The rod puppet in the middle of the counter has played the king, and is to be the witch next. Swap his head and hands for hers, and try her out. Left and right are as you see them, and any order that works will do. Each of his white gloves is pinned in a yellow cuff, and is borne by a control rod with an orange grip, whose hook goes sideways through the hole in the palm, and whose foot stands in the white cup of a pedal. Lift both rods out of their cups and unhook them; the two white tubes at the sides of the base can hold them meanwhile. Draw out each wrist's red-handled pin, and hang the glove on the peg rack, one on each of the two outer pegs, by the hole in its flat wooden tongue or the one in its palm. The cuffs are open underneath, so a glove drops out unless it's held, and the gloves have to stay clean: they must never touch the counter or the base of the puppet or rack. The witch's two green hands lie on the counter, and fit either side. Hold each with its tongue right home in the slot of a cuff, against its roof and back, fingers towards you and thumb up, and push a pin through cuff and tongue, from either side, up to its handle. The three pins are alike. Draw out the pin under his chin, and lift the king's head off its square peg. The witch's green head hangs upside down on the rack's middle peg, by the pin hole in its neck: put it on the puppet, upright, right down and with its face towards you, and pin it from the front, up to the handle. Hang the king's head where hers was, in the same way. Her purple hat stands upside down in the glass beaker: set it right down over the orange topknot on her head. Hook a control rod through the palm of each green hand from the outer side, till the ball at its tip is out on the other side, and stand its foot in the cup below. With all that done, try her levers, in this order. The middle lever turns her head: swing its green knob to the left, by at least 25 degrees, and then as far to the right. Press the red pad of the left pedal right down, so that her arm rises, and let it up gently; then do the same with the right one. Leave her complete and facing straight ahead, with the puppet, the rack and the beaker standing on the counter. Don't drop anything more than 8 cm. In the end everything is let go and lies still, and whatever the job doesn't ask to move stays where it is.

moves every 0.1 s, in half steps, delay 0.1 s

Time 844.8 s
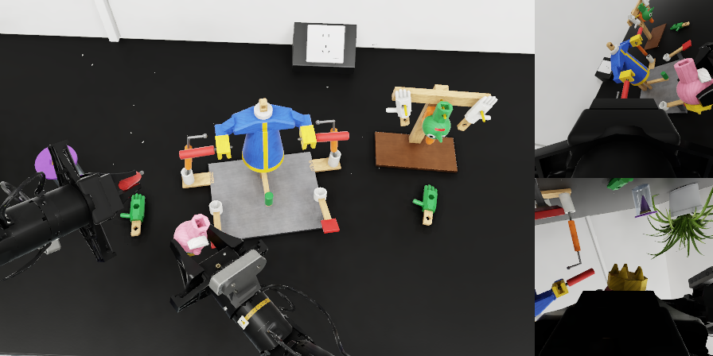C561 R477663317436499577425479437049 L460642330562543565532562429013

R520558496504500477490
R520562500504500479490
R520574500505500475490
R521570504504502479490
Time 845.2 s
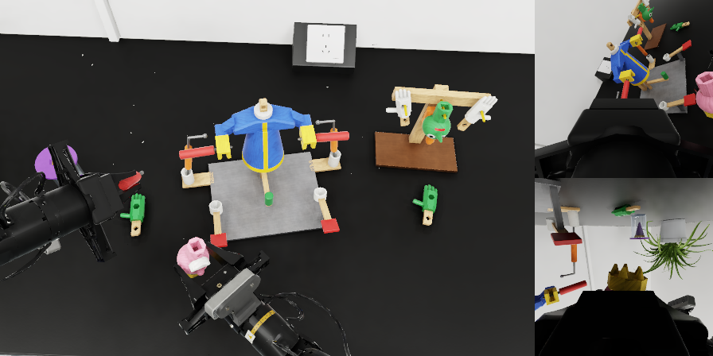C561 R477672312431507572428497431049 L460642330562543565532562429013

R521572506502504482490
R521562512502506486490
R524556513503506490490
R524542517499508494490
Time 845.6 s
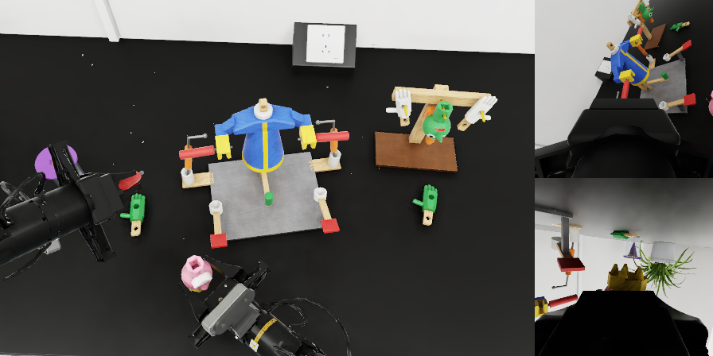C561 R477683309428515568433512427049 L460642330562543565532562429013

R522538520498510498490
R523536522498510498490
R523536522498510500490
R523530524498512500490
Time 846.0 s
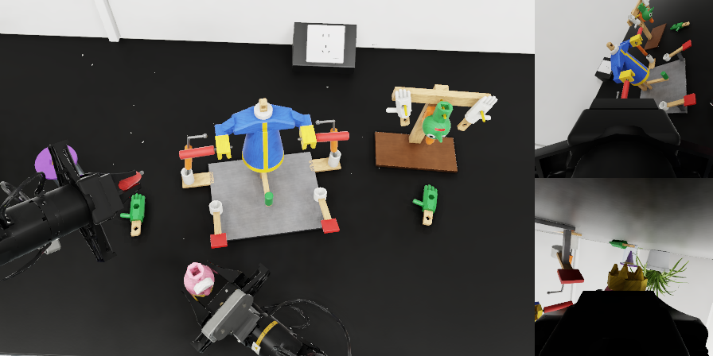C561 R477686308428517567435516426049 L460642330562543565532562429013

R523526524496512504490
R523526524497512506490
R521528524495514507490
R521528524495514507490
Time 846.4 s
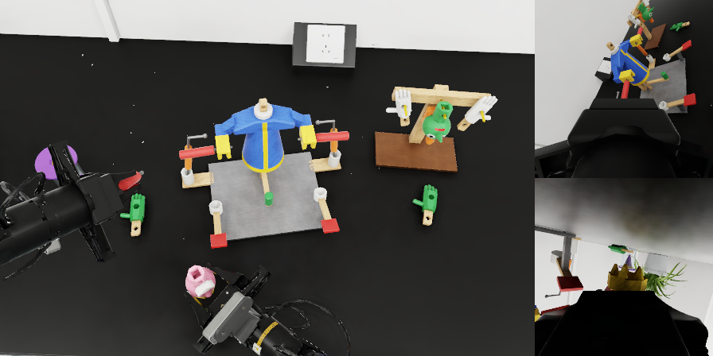C561 R478689308427517566436518425049 L460642330562543565532562429013

R521522524495514507490
R521514524495514509490
R521510524495514509490
R521508524495514509490
